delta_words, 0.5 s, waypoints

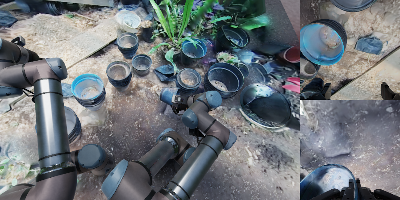R 154 901 432, -44 84 30, -61 -4 -79, 6. L -469 645 515, 3 88 47, -100 2 3, 87. Camera 1088, 2 89 46, 100 -2 0

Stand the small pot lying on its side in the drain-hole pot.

R right 20 up 26 away 58 tipaway 11 ccw 24 tipright 17 close 6
